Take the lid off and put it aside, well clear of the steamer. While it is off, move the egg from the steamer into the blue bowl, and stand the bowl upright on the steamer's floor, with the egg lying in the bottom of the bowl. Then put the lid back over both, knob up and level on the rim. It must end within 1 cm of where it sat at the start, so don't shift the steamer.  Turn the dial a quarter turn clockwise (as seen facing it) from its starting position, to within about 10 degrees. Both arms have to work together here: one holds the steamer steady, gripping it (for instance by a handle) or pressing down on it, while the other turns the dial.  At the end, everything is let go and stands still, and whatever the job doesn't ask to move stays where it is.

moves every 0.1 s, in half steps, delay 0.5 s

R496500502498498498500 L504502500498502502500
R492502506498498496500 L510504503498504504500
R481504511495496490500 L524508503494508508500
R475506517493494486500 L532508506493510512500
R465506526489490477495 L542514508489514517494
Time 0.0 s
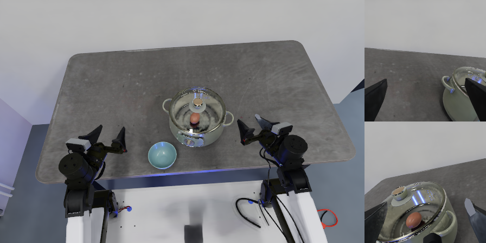C559 R548667350453512588583540539089 L434663340528510596594478475088

R454510532487488473495 L549518511487516521494
R446512535486486467492 L559520511485520523493
R444514537486486465495 L565522514483522525500
R465510524491492475500 L542512508489514517500
R465510524489492477495 L544512508489516517495
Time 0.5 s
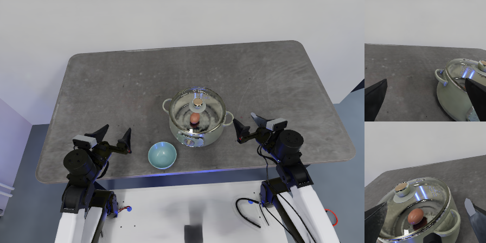C559 R543668353450521584584535541087 L441666341536518592593481468086

R454510530486488471495 L556516509487520519495
R463512524489490477500 L546514507489518515500
R463516522489488475500 L544514508489516515495
R457512526487488473500 L554512509487520517500
R463510522489490477500 L546512507489518515500
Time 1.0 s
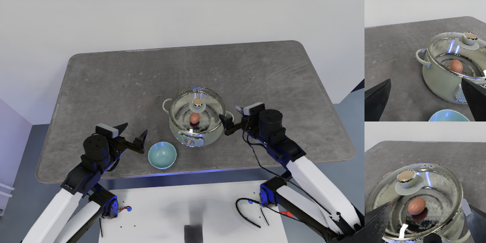C559 R532670360448540576586521547079 L454670343545536582589491455078

R471514516489492481493 L538510504491516514500
R473510517491492481493 L538508504491514512500
R471510516491492483500 L538508504491514512500
R481510511493494486500 L526506501493512510500
R483508509495494490500 L522504501496510506495
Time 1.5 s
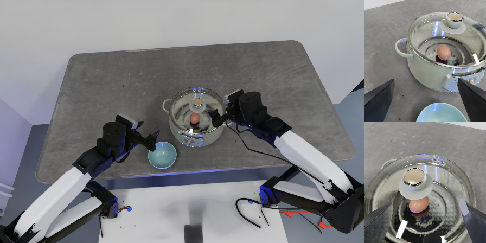C559 R521672366451557566583509554076 L466675346550552569582497443071

R485508509495496490500 L520504501496508506495
R485508509494496492500 L520502501496508506500
R488508507494496492500 L518502501498508506500
R490508505496496492500 L516502501498508504500
R490508505496496492500 L516502501498506504500
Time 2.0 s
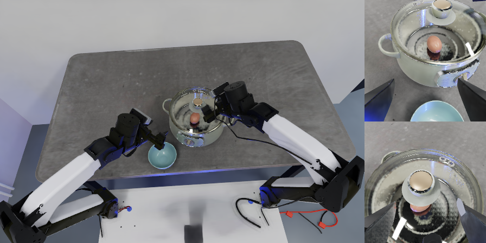C559 R516673369454566559581504558070 L472677347551560561577500436069

R490508507496498494500 L516500501496506504500
R492506504 L510500501
R496506502 L504500500
R498506502
R498506502
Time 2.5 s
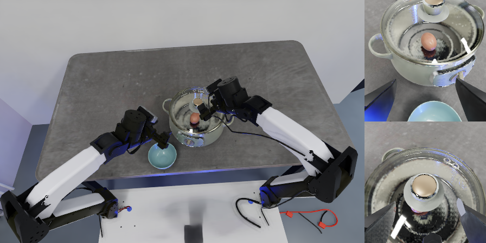C559 R513673371456570556579500561070 L476679347552564557574501432067

R498504502 L504498500
R498504502 L504498500
R498506502
R500506502
R498506502
R498506500
R498506502
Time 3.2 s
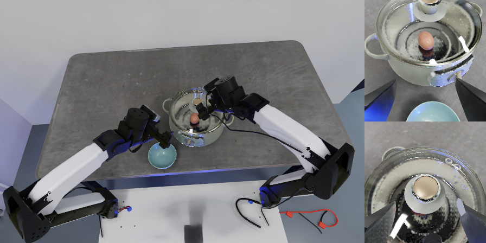C559 R512674371457571555579500561070 L477679347551565556573501431067

R498504502
R498504502
R498504502
R494512506
R489520511
R481538525498500498494
R472548535498500498494
R470548536500498500495
R472540533
R481526525
R487518517
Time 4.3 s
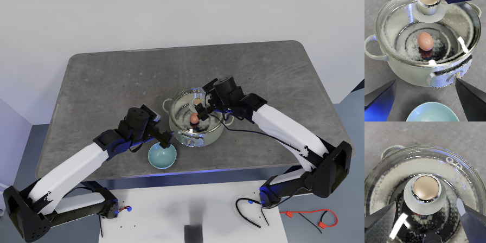C559 R511677373458572555579500561068 L477679347552565555572501431067

R493508510500500500460
R496506504500500500460
R498504502500500500460
R498504502500500500460
R498504502500500500460
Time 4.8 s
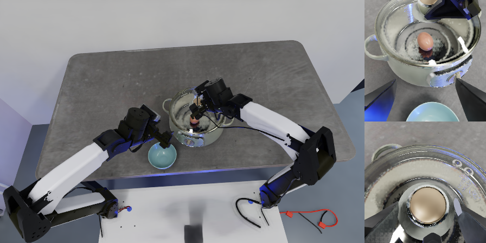C559 R506685379458572555579499562063 L477679347552565555572501431067

R498504502500500500460
R496502504
R496498506
R493488510504500504490
R489478513506500506490
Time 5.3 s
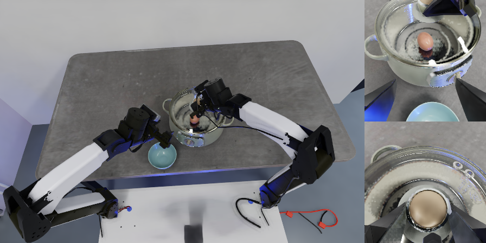C559 R506685379458572554578499562044 L477679347552565555572501431067

R487466517508500506490
R485454519512500509490
R485432521513502511490
R485408521513502511490
R499398522515504513490
R511398521517508513490
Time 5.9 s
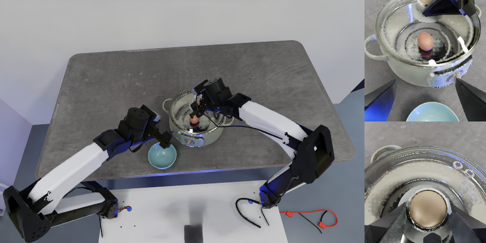C559 R506685379458573554578499562044 L477679347552565555572501431067

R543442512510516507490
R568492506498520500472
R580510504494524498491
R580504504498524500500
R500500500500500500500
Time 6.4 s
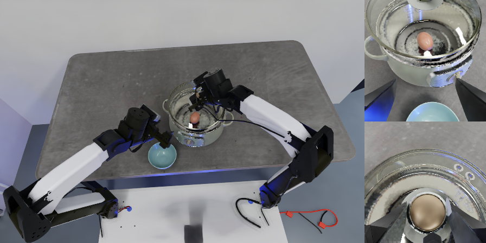C559 R505670382455567559579499561029 L477679347552565555572501431067

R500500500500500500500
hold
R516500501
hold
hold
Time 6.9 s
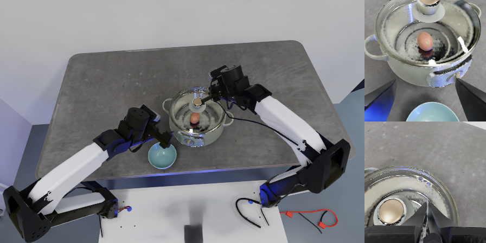C559 R519668384465567566588498548000 L477679347552565555572501431067

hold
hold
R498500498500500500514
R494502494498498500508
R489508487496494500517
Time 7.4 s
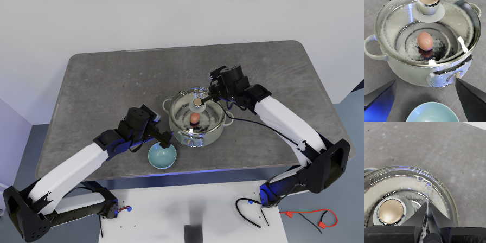C559 R519669384464567565587499549000 L477679347552565555572501431067

R481514481496492498511
R475518475494488498525
R473518473494488498519
R475520475494488498528
R473520475494486496519
R475524481496488496520
R475530487496490498511
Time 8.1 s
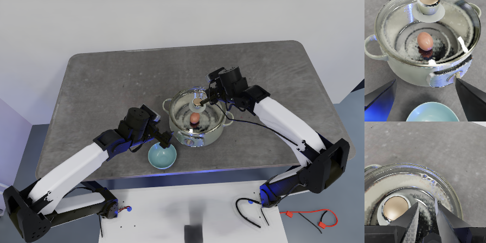C559 R516671381462569562585499553026 L477679347552565555572501431067

R478534499498494500506
R481532509
R483526511
R488514507
R490510505
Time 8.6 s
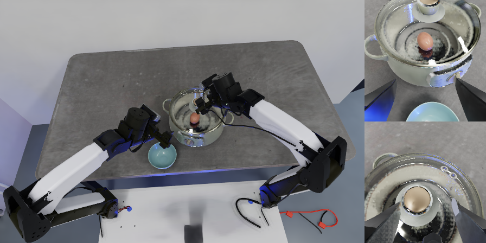C559 R511676376459572556581499559063 L477679347552565555572501431067

R492510506
R490514507
R490514507
R492512506
R492510504
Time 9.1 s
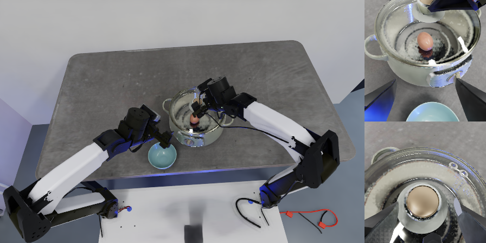C559 R509681378459572556580499560063 L477679347552565555572501431067

R492510506
R494506504500498500460
R496504500500498500460
R498500500500498500460
R502500502500500498460
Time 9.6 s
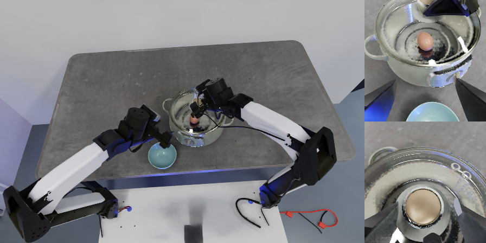C559 R507684380459572556580499560063 L477679347552565555572501431067

R502500502500500498460
R502500502500500498460
hold
hold
hold
